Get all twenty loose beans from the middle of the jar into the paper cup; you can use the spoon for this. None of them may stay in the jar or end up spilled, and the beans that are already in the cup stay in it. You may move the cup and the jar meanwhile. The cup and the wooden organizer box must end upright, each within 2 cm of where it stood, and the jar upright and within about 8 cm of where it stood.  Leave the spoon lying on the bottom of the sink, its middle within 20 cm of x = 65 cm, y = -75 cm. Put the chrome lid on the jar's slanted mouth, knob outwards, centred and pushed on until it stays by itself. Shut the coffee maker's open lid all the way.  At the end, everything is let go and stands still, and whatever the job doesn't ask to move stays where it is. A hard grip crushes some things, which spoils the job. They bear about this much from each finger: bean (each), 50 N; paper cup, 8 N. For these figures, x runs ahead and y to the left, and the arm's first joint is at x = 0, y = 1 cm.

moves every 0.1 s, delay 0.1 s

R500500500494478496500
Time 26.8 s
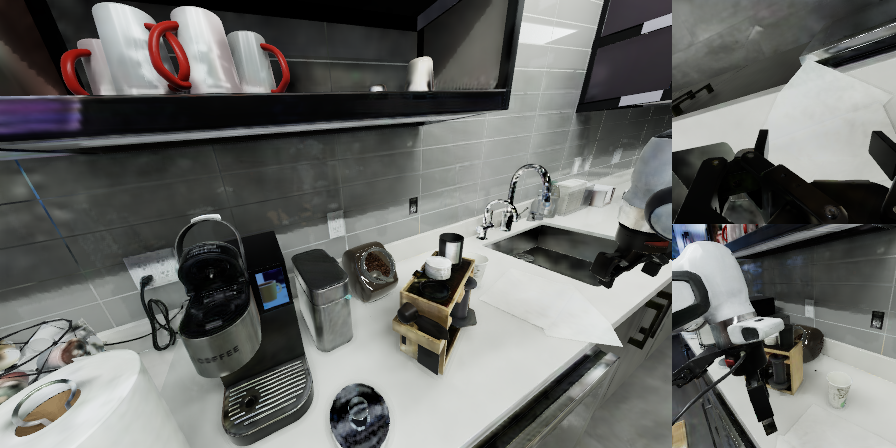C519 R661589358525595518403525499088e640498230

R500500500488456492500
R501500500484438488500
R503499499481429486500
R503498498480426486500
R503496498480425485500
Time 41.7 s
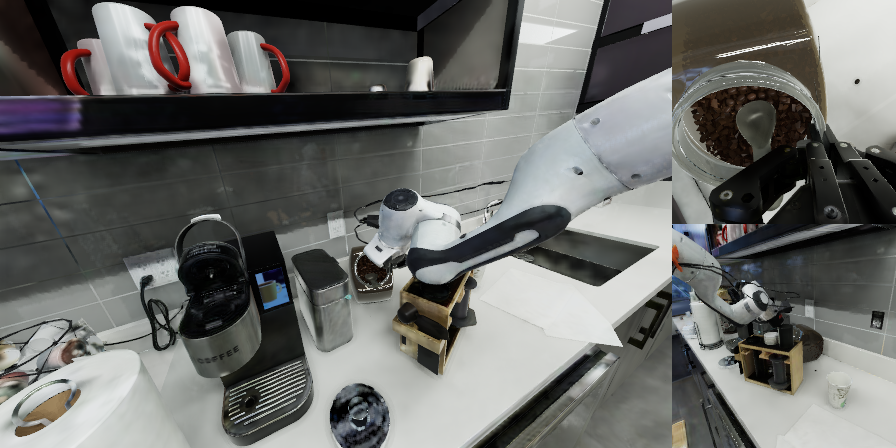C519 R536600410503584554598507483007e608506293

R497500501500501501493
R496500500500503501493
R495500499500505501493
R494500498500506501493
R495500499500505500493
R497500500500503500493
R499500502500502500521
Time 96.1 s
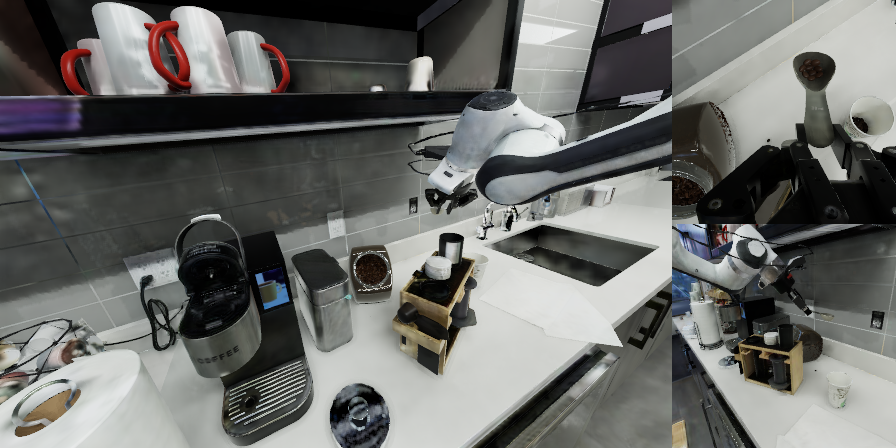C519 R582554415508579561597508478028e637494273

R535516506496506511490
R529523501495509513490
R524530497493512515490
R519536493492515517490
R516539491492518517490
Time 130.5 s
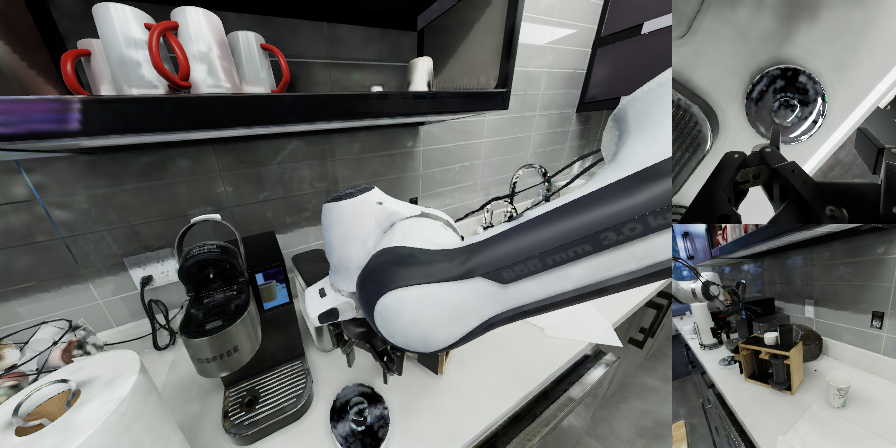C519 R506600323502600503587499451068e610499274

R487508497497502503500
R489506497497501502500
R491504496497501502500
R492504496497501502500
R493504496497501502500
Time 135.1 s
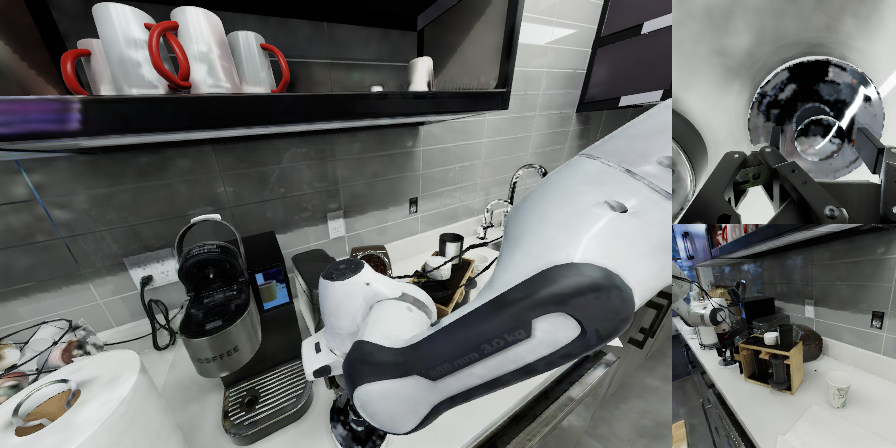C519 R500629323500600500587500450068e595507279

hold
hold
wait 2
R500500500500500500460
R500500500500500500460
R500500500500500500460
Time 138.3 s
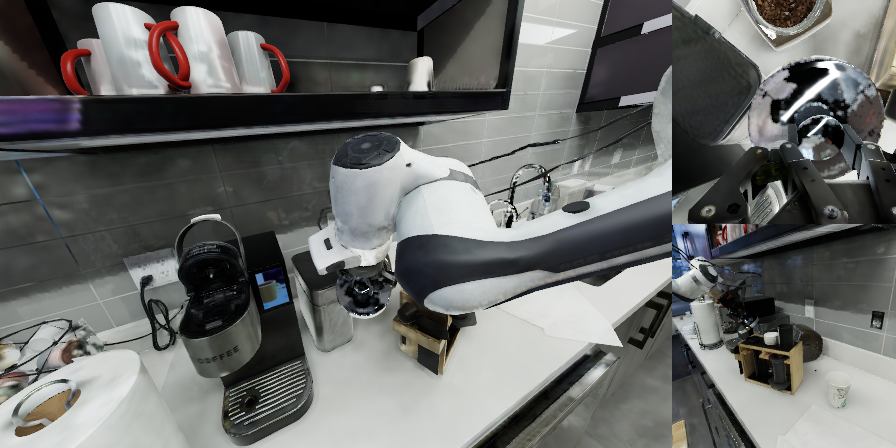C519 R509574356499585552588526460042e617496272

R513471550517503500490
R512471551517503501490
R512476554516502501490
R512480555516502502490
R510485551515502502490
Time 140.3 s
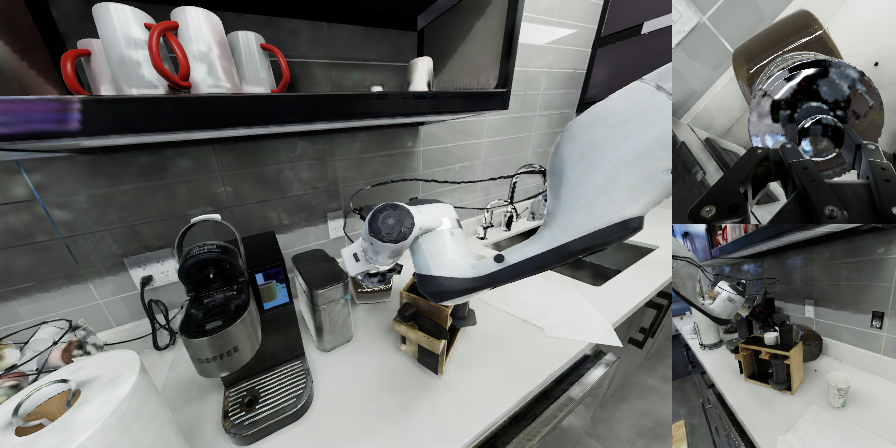C519 R521586394501567574587536467042e609501282

R493507516504500501490
R493506516504500501490
R493506517505500502490
R493504517505500502490
R492502515504500502490
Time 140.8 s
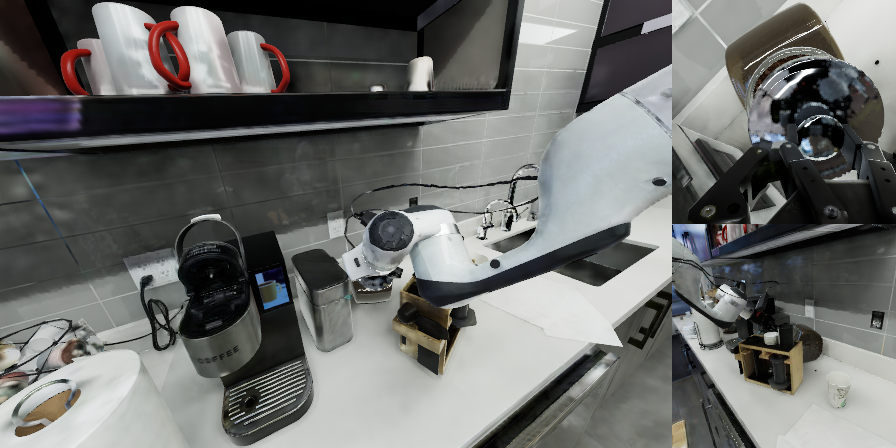C519 R521590396501567575587536467042e608502283

R493500514504501502490
R493498514504501501490
R493497514504501501490
R493497514504500501490
R493498512503500501490
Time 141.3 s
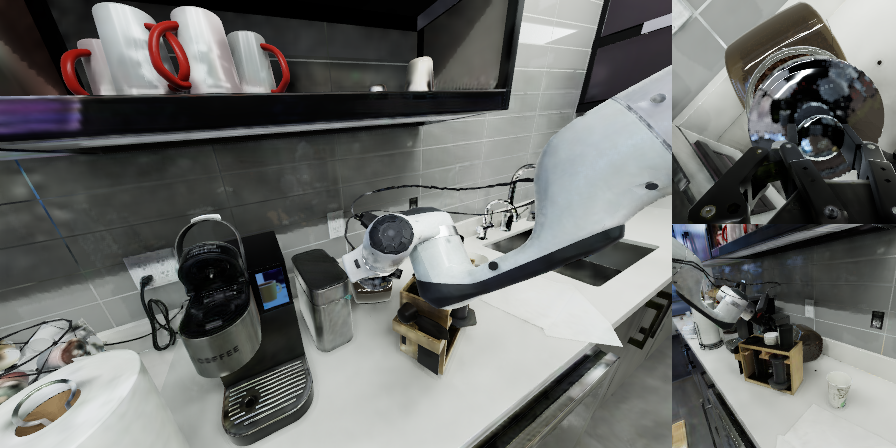C519 R521590397501566575587536467042e607502284

R494500508
R496500504
R497500501
hold
hold
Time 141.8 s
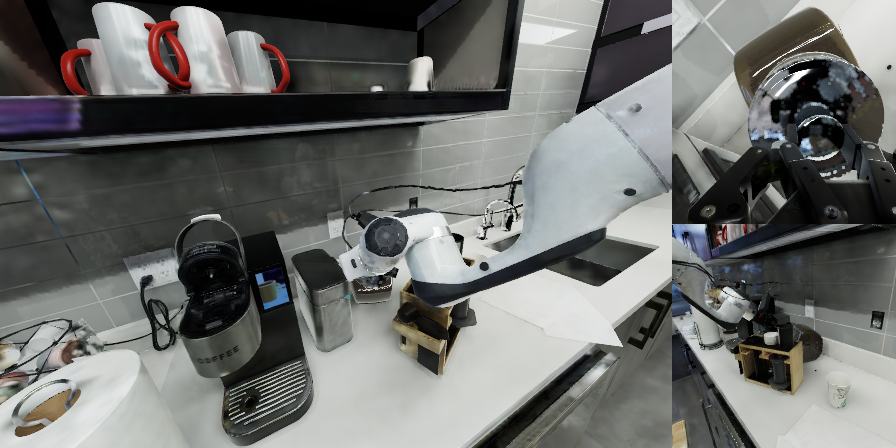C519 R519590400501564577587538468042e605504286

R502499499
R502499499
R502499499
R502499498
R502499498
R502499498
R502499498
R502499498
R502499498
R502499498
R502499498
R502500498
R502500498
R502501498
R501501499
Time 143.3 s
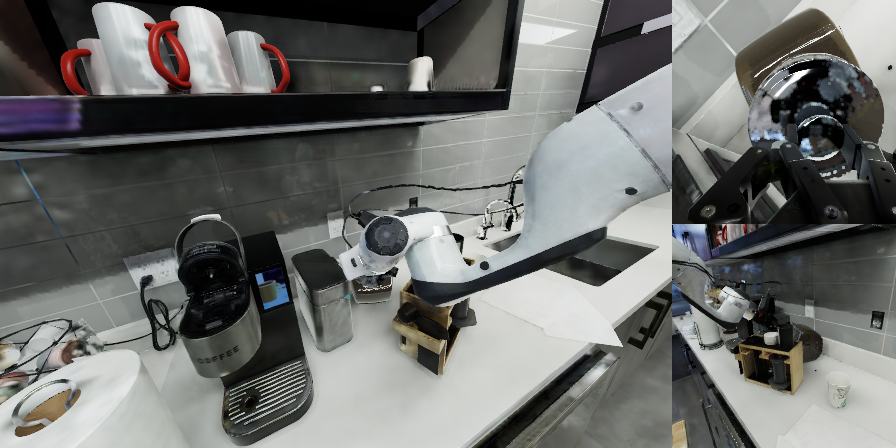C519 R519590400500564577587538468042e605504285

hold
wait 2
R500504504
R500507507499499501490
R500510511
R501512514
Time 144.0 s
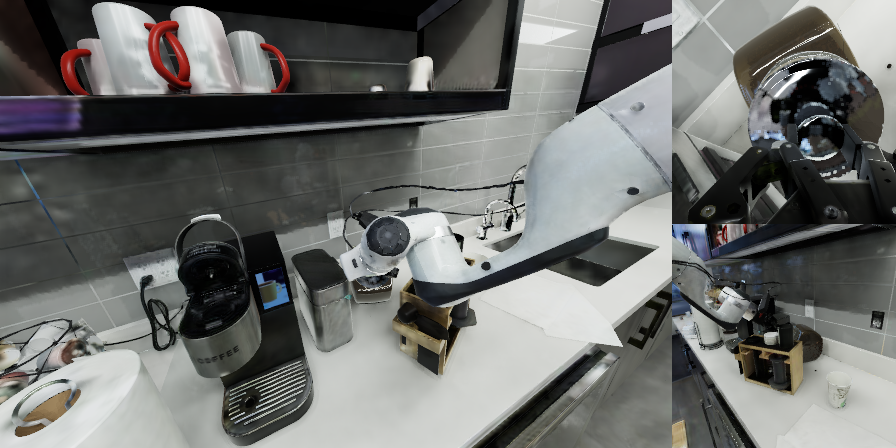C519 R520591399500564576587538468042e605504286

R500513516
R498514516
R496513516
R495512517
R494509515
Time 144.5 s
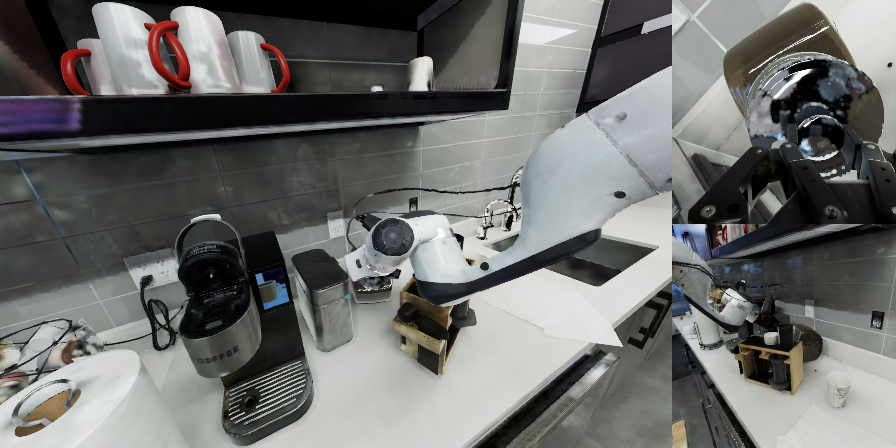C519 R521594402499566575586539468042e605504287

R493508517
R493509519
R493510520
R493510519
R494510518
R494509518
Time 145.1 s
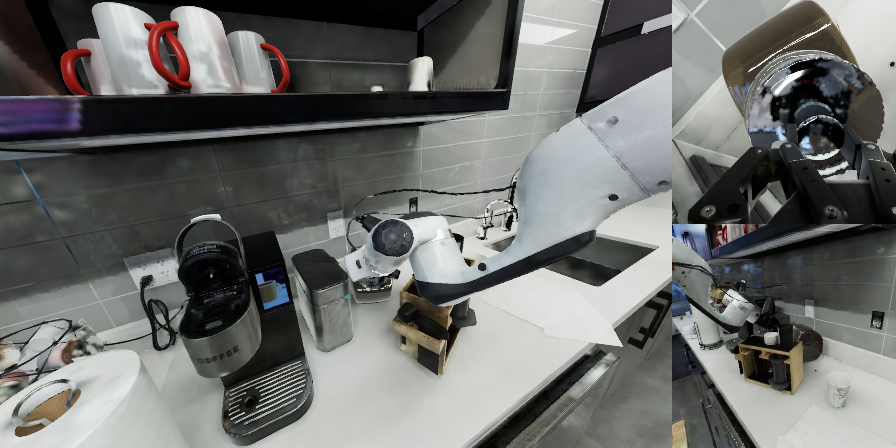C519 R521594402499566575586539468042e604505287

R495509518
R495509518
R495509518
R495509518
R495509518
R495505513
R495501508
R495497503
R495493499
R495493499
R495493499
R495494499
R497496500
R498498501
R500499502
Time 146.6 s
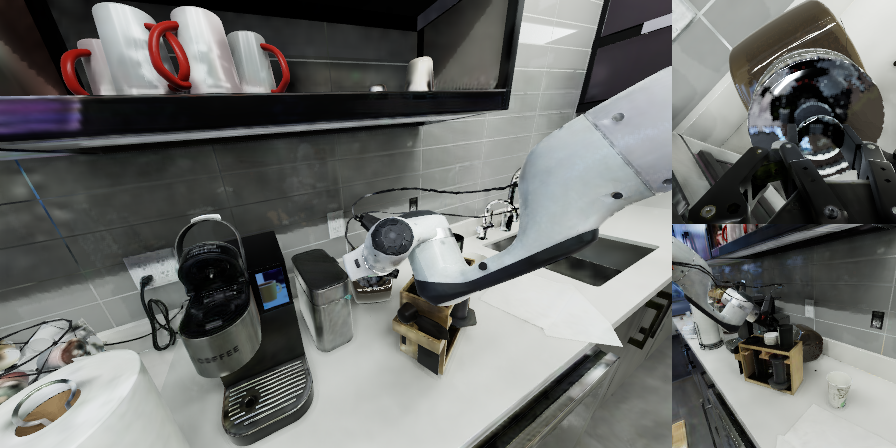C519 R520593402498565576586539469042e605504287

R500499503
R500500502
R499501502
R499502502
R499502501
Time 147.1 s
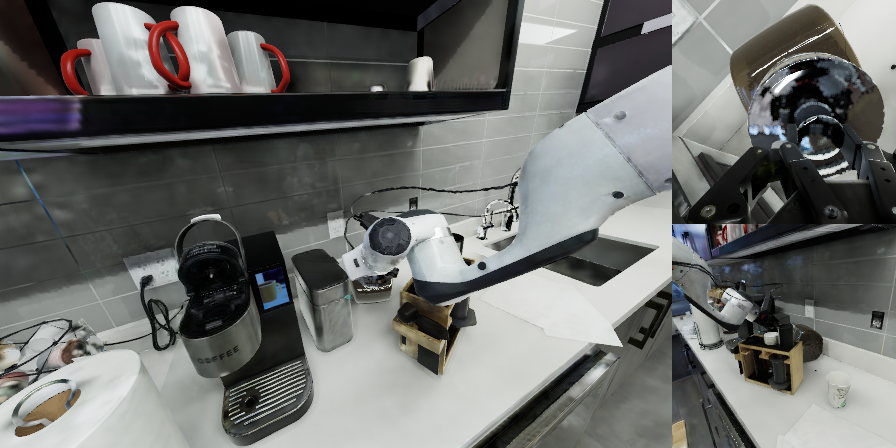C519 R520592402499565576587539468042e604504287

R499502501
R499502501
R499502501
R499502501
R499502501
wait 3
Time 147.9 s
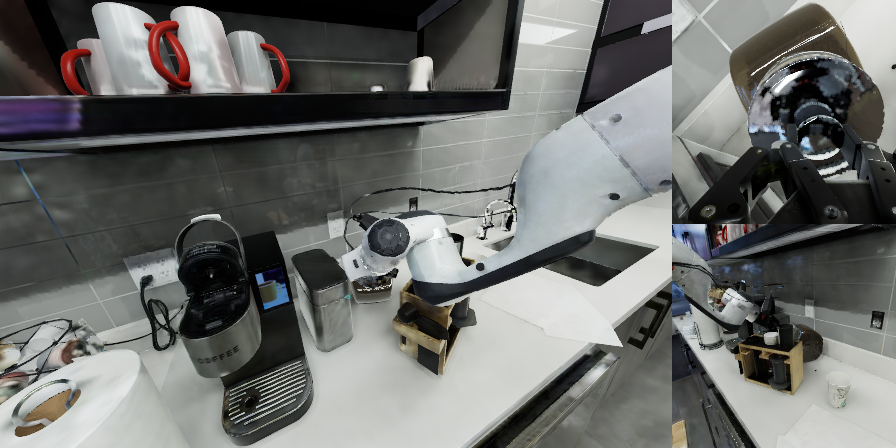C519 R520593402499565576587538468042e604505287

hold
R500501501
R500502502
R500503503
R500503504
R500504505
R500504505
R500504505
R500504505
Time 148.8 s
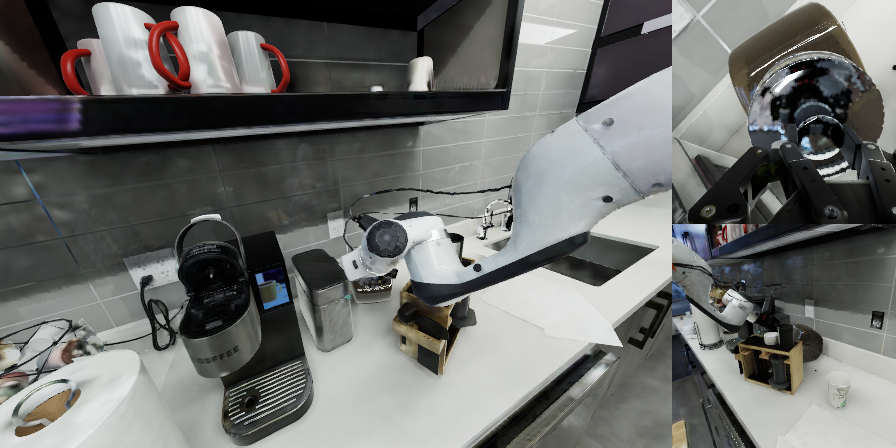C519 R520594403500565576587538468042e603505288

R500503505
R500502504
R500502503
R500502502
R500502502
R500502502
R499502501
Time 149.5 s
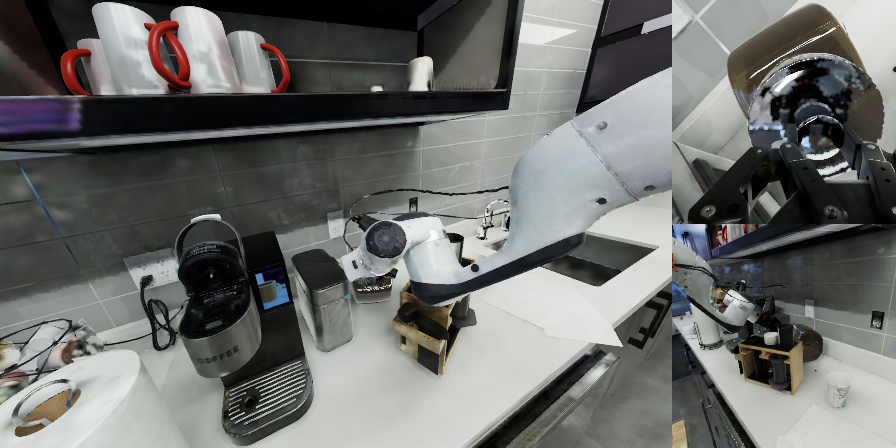C519 R520594404500564577587538468042e603506288

hold
hold
R500503501
R500504502
R500505503
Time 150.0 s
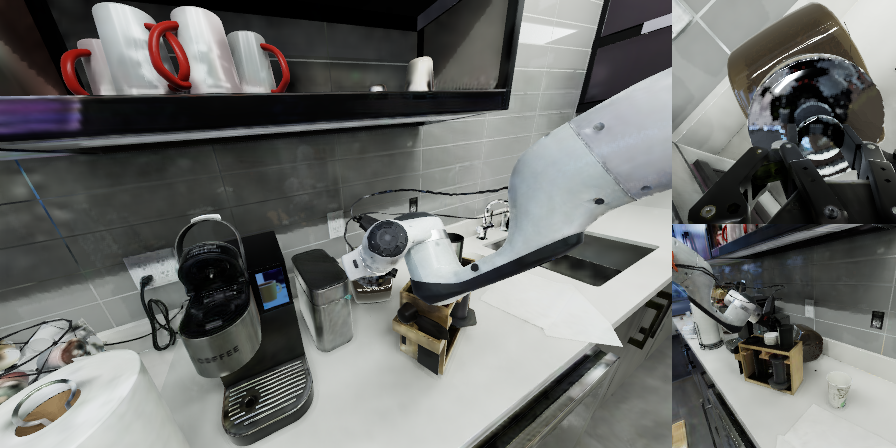C519 R520594405499565576587538468042e603506289

R499505504
R500506505
R500507506
R500508507
R500508507
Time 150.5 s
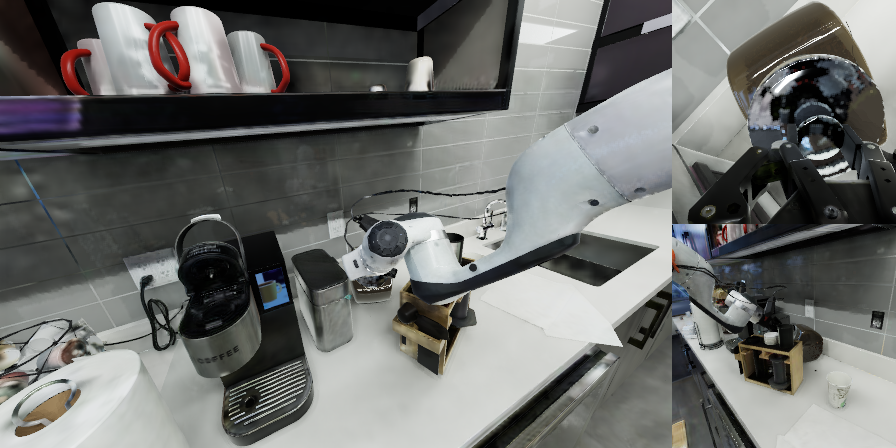C519 R520595406499565576587539468042e602506289

R500507506
R500507506
R500507506
R500507506
R500507506
R500507506
R500507506
R500507506
R500505503500500499520
R500502500500500499520
R500498494500500499520
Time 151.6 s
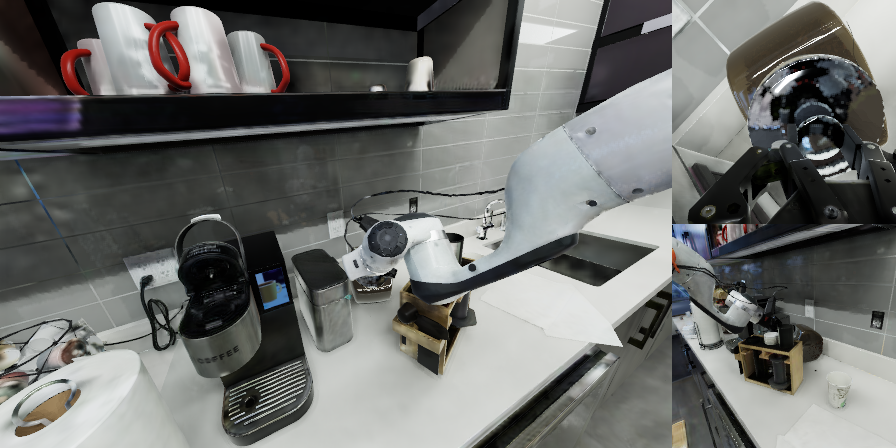C519 R520595406499565576587539468045e602507289

R499492489500500499514
R499482477500500499505
R499473466
R500457455499504504500
R503446448497507508500
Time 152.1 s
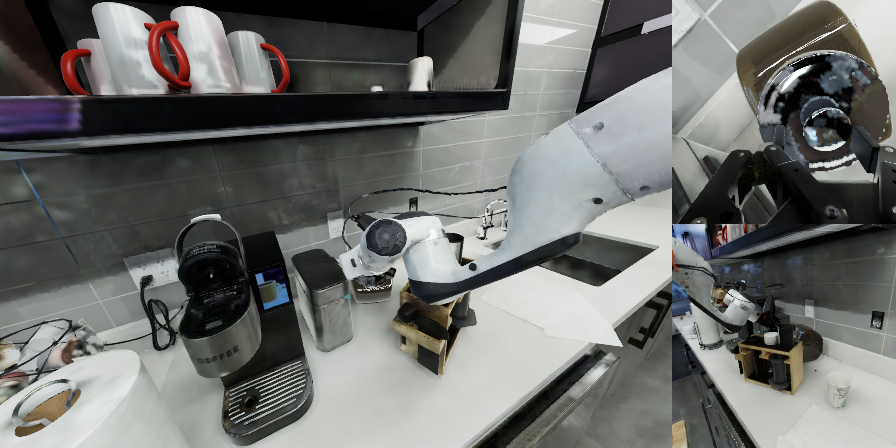C519 R517592403497564576586540469062e603505288

R505439443495510512500
R508437442494511514500
R512457454495525527460
R515477467495538539460
R516496478495546546460
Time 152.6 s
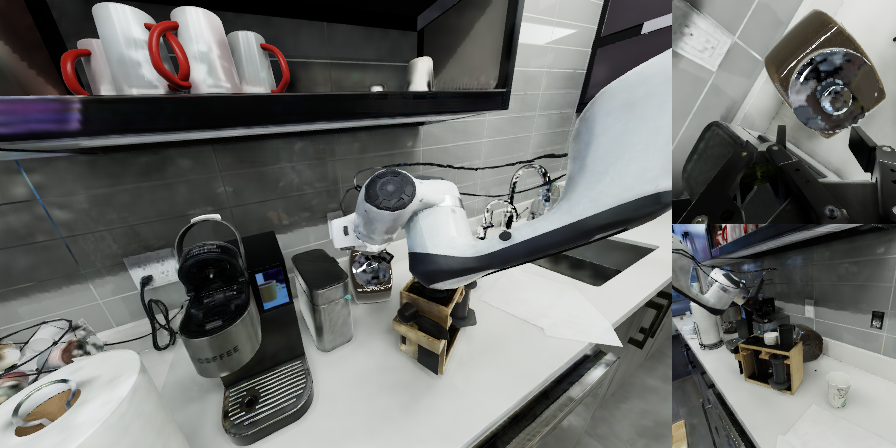C519 R513571390493567574569557455054e612499280

R514505485496538536460
R512506487496541539460
R511504488496544542470
R511502489497536534479
R511501489497539538488
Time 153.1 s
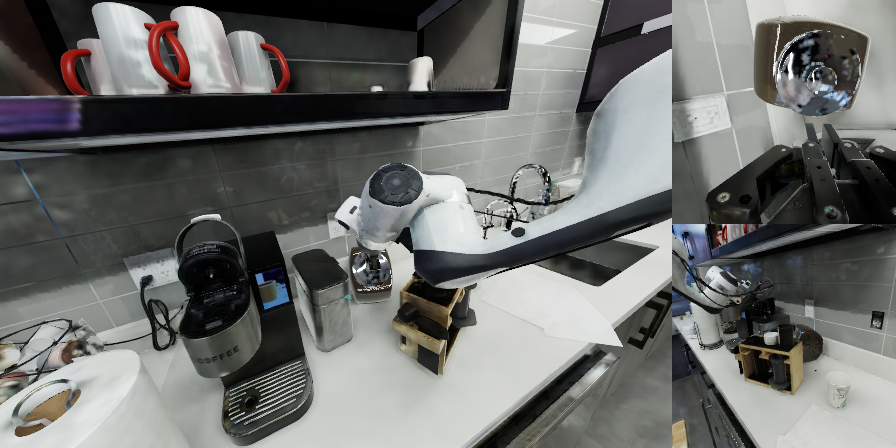C519 R515571388493568573502573432007e615498278

R511501489497542541500
R511501490498535533500
R511501490498539537500
R511501490497542541500
R511500490498535533500
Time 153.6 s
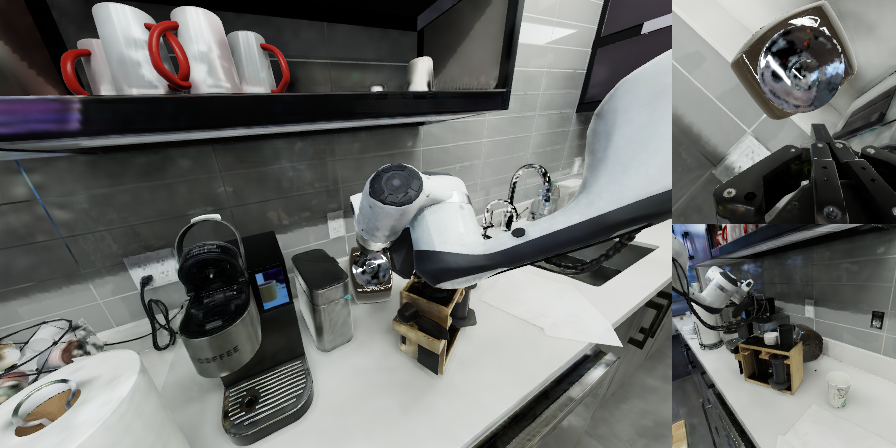C519 R514571387493568573439555443000e615498278

R511500490498538537500
R511500490498542541500
R511500490498535533500
R511500490498538537500
R512500490498544542500
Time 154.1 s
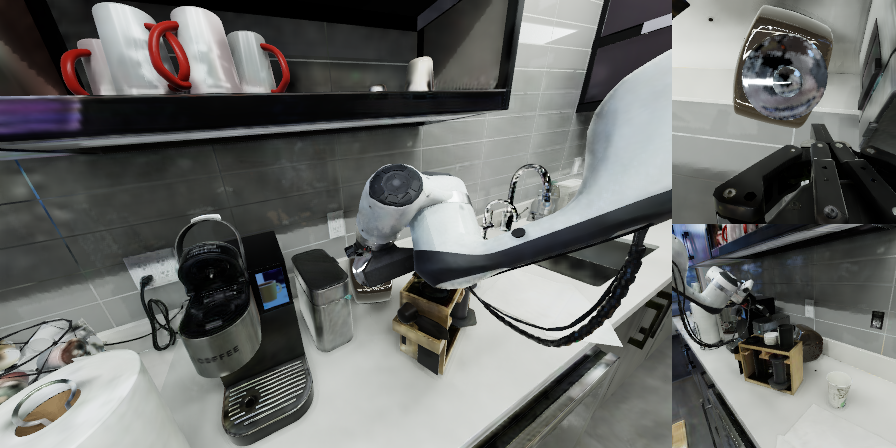C519 R514571387493568573403512480000e615498278

R512500490497548547500
R512500490498538536500
R505495488495519526500
R498490485492503519500
R491485482490492518500
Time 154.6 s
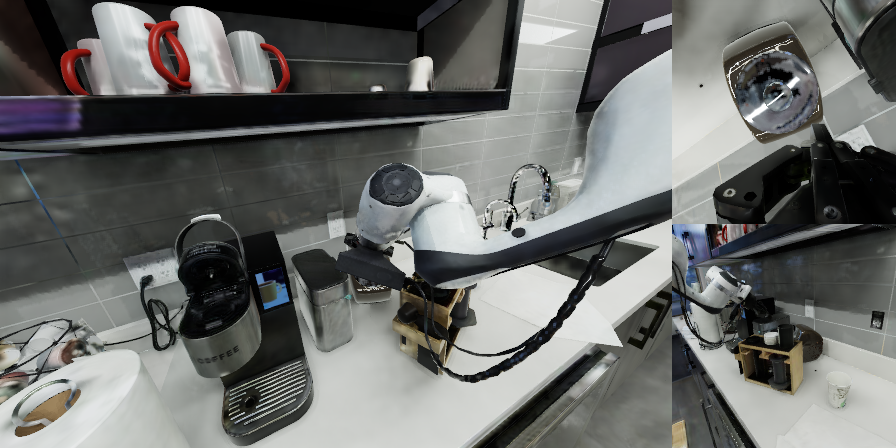C519 R513571387491569572409465521000e615498278

R489482481489486518500
R489482480489483516500
R488483480490482516500
R484482478491482516500
R479482476491482517500
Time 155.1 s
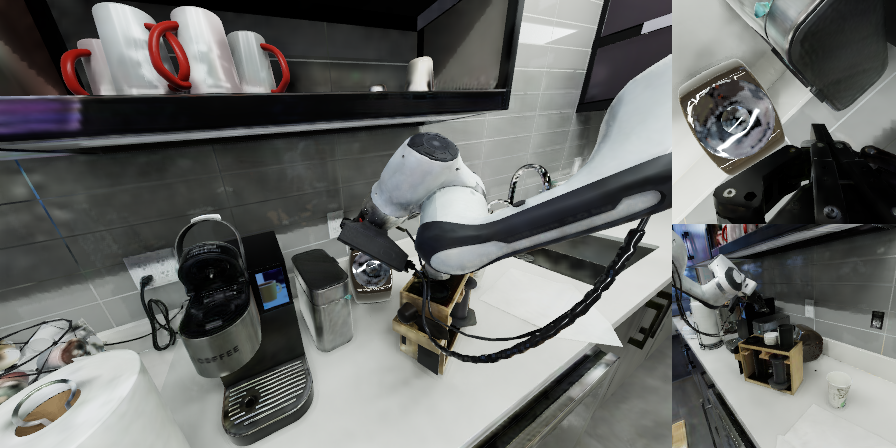C519 R504562384462572558418445513000e619497277

R472479474492482517500
R468479472493483517500
R472485472495486512500
R463480471496487514500
R454474471495487516500
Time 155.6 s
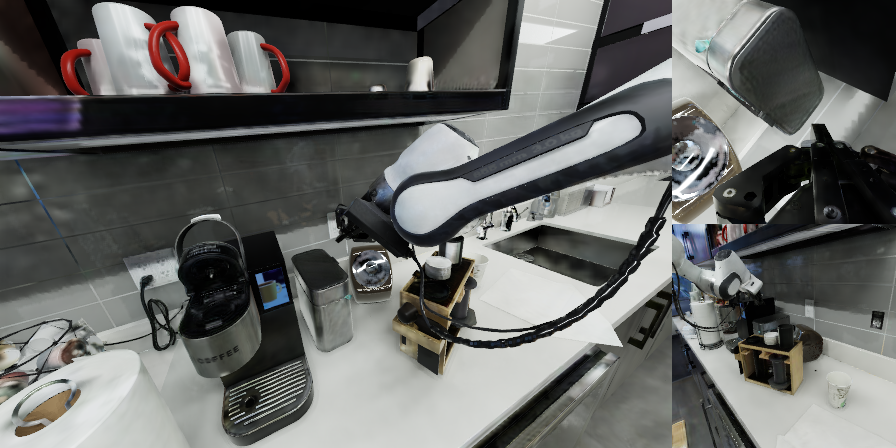C519 R495554380437564543431428507000e618497277

R442468471495486520500
R433464471496486521500
R427463472496486522500
R424462472496487522500
R423460474495486523500
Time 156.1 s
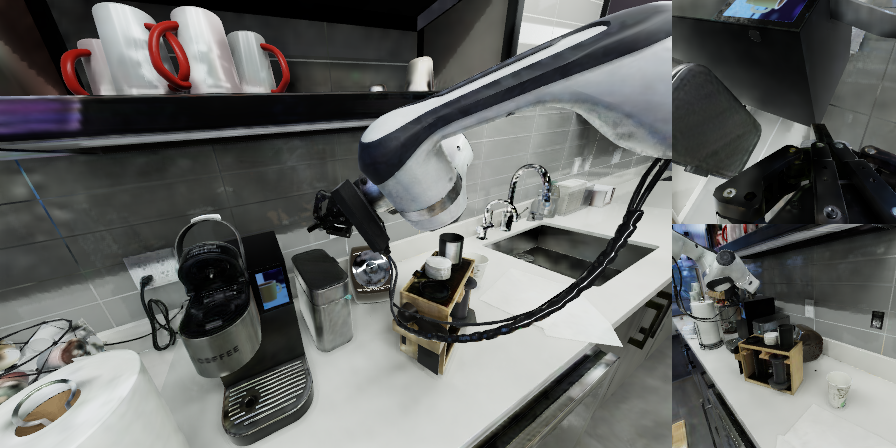C519 R477541371417546531453412505000e613498277

R422458475496486524500
R442469482497489517500
R461480488499492511500e484512516
R477490491500494505500e492507512
R486493491500494503500
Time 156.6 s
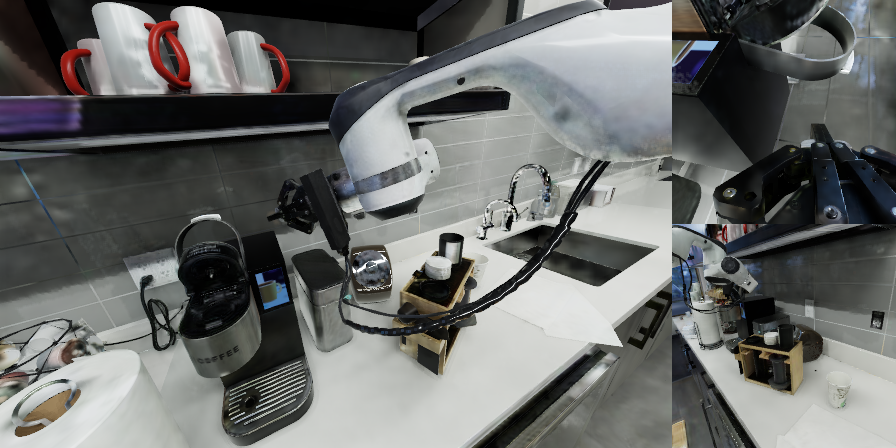C519 R459531366407528522473404506000e604503281

R490495491500495502500
R491496488501495501500
R491497488500496501500
R494499491500497500500
R497500496
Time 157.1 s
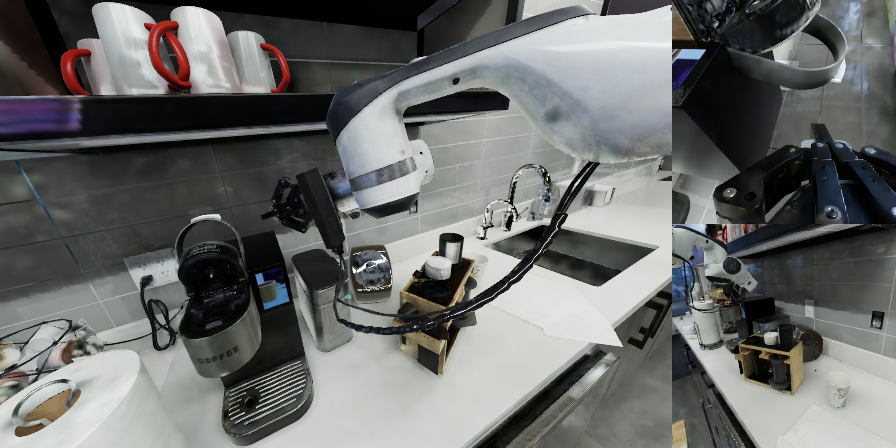C519 R456529364405526519474403505000e603504283

hold
R501501501
R501501501
hold
hold
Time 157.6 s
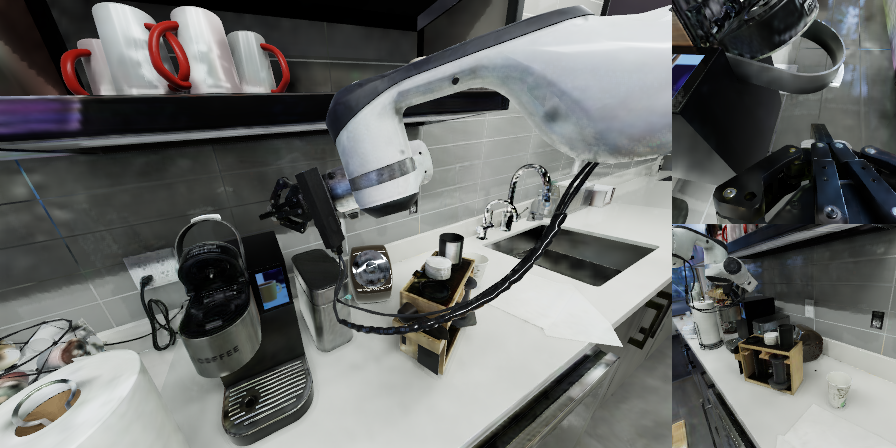C519 R456529364405526518475403505000e603504283

hold
R486504504
R473508508
R469509509
R460511512
R455511514
